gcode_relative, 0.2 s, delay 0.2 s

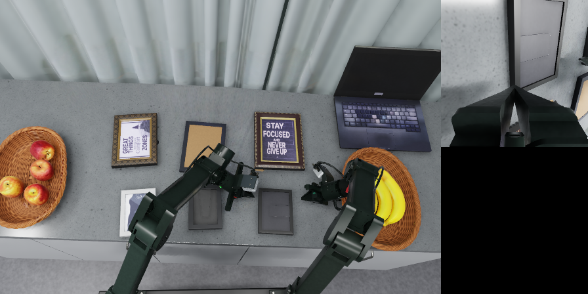R 320 -319 57, 3 60 -80, 7 80 60, 0. L 330 -142 51, -26 -76 -60, 95 -30 -3, 0. Camera -8 2 1135, 43 -4 -90, -1 -100 4

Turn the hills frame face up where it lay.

T1 G91 G1 X0.3 Y4.1 Z-27.1
T2 G91 G1 X-0.5 Y-4.4 Z-24.2 A-1.0 B-0.2 C-0.3 S0.0
